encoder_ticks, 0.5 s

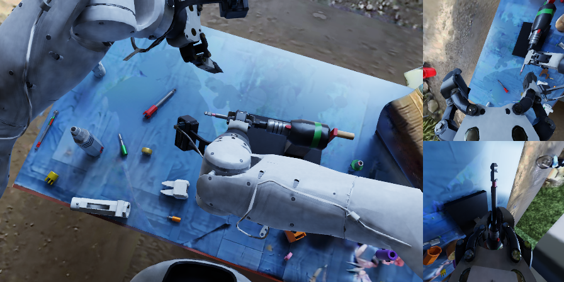R joints 22 -78 -31 -98 -33 14 68, 514 -32 152, 69 -5 -72, 72 -2 70, 9. L joints -2 -66 -30 -69 21 -36 -67, 599 43 334, 39 -52 -76, -92 -28 -28, 120. Camera 232 -15 857, 30 5 -95, 17 -98 0
2297,1162,1698,933,1672,2209,2817,9,2029,1298,1701,1260,2290,1633,1285,120

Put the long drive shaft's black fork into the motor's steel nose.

2304,1185,1689,914,1668,2209,2810,0,2029,1298,1701,1260,2290,1633,1285,120
